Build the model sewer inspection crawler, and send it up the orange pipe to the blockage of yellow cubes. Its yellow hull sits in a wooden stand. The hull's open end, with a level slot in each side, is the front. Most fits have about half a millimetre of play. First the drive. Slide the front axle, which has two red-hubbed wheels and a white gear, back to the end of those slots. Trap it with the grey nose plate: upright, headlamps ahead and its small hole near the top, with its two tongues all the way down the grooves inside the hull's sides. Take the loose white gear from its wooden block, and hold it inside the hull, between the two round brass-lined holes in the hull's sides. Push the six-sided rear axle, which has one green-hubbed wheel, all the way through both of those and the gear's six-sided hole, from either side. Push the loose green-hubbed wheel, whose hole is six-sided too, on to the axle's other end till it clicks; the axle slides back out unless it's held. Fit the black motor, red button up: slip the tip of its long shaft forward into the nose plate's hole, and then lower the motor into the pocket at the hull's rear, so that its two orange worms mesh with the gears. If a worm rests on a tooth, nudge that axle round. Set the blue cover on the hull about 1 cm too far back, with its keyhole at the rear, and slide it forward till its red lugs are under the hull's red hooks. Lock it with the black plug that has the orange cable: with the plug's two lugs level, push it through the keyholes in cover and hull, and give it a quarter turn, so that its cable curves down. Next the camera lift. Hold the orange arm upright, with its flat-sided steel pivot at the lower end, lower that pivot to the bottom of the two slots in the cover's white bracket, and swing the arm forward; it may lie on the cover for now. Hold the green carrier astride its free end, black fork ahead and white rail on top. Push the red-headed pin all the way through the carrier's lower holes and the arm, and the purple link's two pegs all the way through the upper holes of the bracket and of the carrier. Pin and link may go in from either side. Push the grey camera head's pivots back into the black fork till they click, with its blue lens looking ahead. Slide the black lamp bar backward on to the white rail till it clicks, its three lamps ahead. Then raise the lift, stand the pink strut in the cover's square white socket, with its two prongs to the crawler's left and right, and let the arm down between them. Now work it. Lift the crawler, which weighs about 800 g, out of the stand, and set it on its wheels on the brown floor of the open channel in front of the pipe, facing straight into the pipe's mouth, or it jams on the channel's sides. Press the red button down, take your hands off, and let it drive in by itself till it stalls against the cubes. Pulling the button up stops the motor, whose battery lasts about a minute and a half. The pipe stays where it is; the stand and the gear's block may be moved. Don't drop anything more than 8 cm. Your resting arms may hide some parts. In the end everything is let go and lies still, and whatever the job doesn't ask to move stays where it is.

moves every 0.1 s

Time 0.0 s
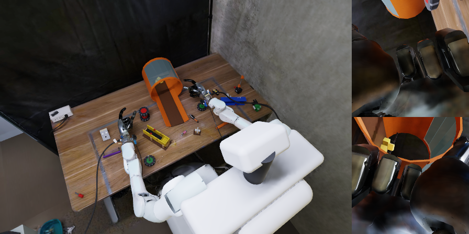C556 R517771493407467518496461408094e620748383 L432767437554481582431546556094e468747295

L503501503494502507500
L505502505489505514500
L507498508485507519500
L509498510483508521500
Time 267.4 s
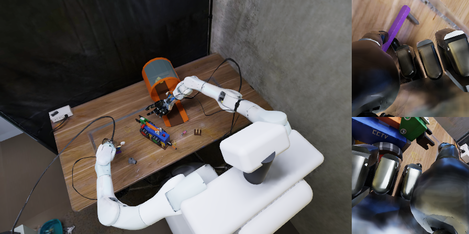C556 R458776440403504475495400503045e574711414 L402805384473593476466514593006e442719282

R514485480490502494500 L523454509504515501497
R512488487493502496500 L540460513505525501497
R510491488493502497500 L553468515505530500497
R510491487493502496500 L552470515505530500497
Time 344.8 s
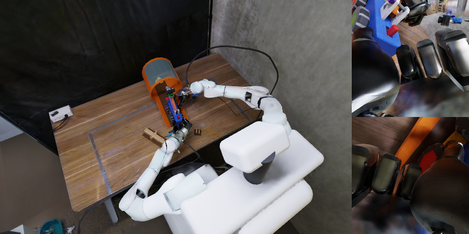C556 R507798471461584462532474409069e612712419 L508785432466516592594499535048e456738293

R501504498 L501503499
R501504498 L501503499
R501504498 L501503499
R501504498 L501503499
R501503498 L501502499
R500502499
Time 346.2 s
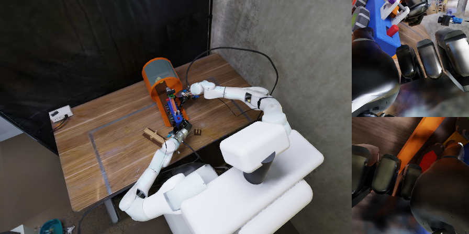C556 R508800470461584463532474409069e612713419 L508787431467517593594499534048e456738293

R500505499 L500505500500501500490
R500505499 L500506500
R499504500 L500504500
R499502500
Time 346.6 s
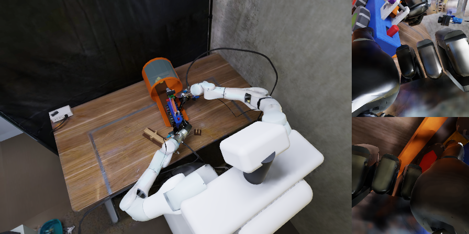C556 R508802471461584463531474409069e611714419 L508789432467517593594499534048e456738294

R499502500 Le496496503
R499502500 Le495496503
R500502500
R500502499
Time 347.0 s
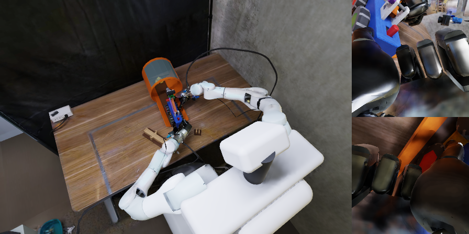C556 R508802471461584463532474409069e611714419 L507789432467517593594499534048e455738294

R500502499
R500502499
R500502499
R500502499
R500502499
R500502499
R500502499
R500501500
L500500500
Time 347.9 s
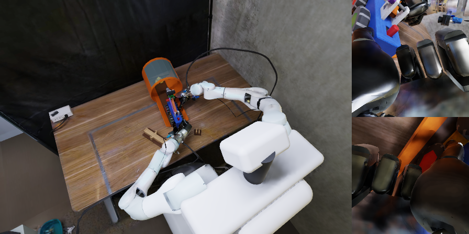C556 R508802471461584463532474409069e611714419 L507789432467517593594499534048e455737294

R500501500500500500526 L500499500500500500516
R500501500500500500526 L500499500500500500516
R500501500500500500520 L500500500500500500515
hold
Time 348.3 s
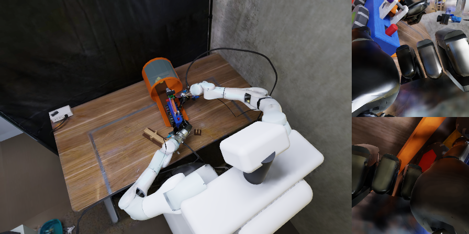C556 R507802471461584463532475409089e611714419 L508789431467517593594499533058e455737294

hold
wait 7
R507482504 L500481500500499500500
R514463508 L500462500499498499500
R531463501 L500457502496489495500
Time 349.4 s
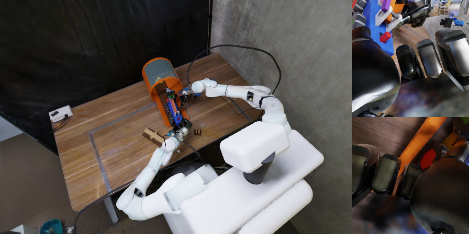C556 R511795471462584462532474409089e616711419 L507782431463521590592499538058e454737295

R544473489 L499464502492480492500
R548492478 L504476500490477490460
R544500477 L504482500490477490460
R525501486 L502487500489476489483
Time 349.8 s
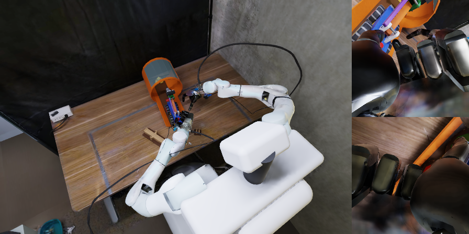C556 R526790464461584463532475409089e632706416 L507774431440540569574496567017e464743302

R511501495 L500487501489476489500
L499488502490476490500
L497491502490476490500
L499502501491480491500e542507526
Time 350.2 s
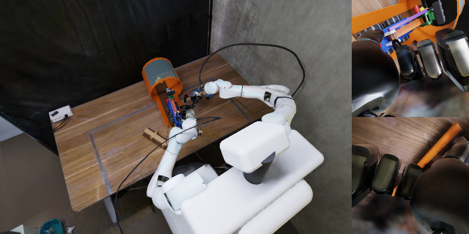C556 R528790464461584463532474409089e634706415 L507770431429558539548499588017e483751314

L499511501492483492500e532503519
L499522501494490495500
L502526501497496497500
L500519499
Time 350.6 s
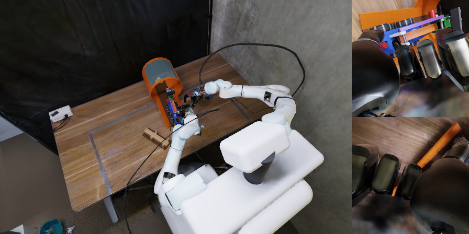C556 R528790464461584463532474409089e634706415 L506777432428564526536502593017e490752317

L502508498
hold
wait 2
L501505500
L501509500
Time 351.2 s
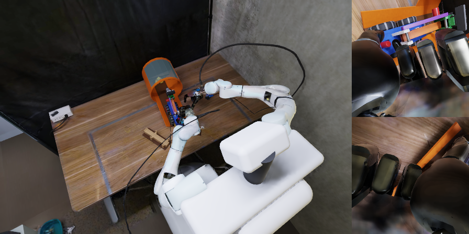C556 R528790464461584463532474409089e634706415 L506779432428564526536502593017e490752316

L501510499
L501507499
L501506499
L500507499
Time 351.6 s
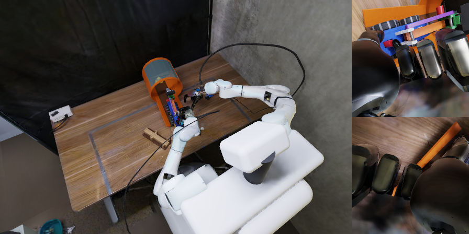C556 R528790464461584463532474409089e634706415 L506781432428564526536502593017e489752315

L501508499
L501510498
L500508499
L500506499
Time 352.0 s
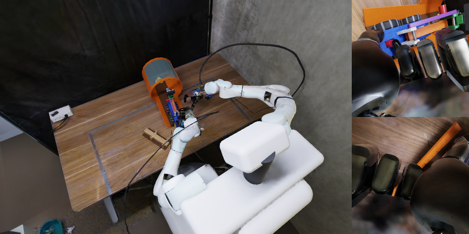C556 R528790464461584463532474409089e634706415 L506783432428564526536502593017e489752315

L499496501
L499488502
L500477499
L502469495
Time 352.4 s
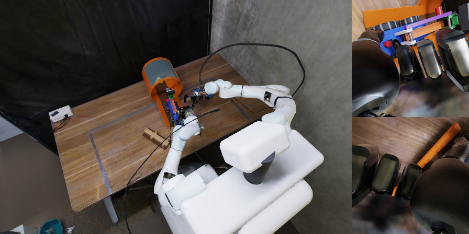C556 R528790464461584463532474409089e634706415 L506778431428565525536504593017e490752317

L504469492501500500540
L504472490501500500540
L504479489501500500540e518504497
L504484490501500500539e521505495
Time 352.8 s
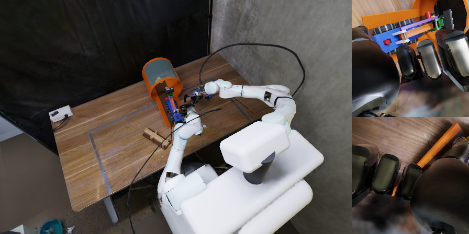C556 R528790464461584463532474409089e634706415 L508769428428564526537503593065e494752318

L503493493500500499527
L500498497500500500510
hold
hold
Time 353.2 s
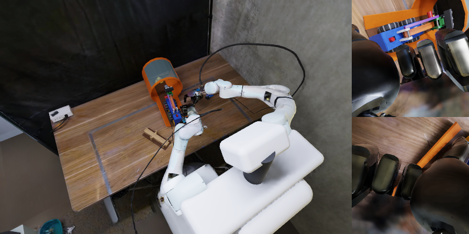C556 R528790464461584463532474409089e634706415 L509767426428564527537503593091e497753317

hold
hold
hold
hold
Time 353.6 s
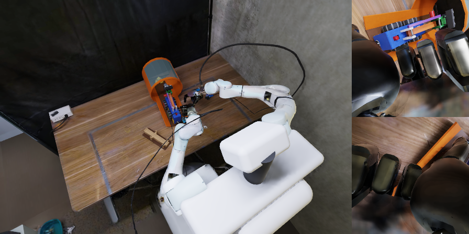C556 R528790464461584463532474409089e634706415 L508767426428564527537503593091e497753317

hold
hold
hold
hold
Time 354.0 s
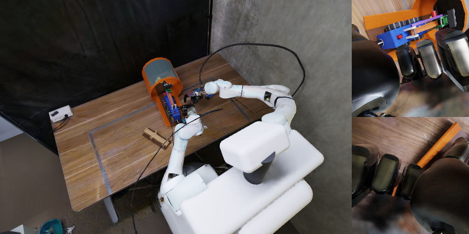C556 R528790464461584463532474409089e634706415 L508767426428564527537503593091e497753317

hold
hold
hold
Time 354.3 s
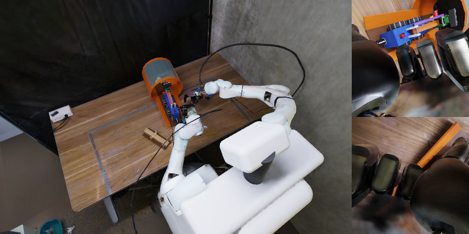C556 R528790464461584463532474409089e634706415 L508767426428564527537503593091e497753317

hold
hold
hold
hold
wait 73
done
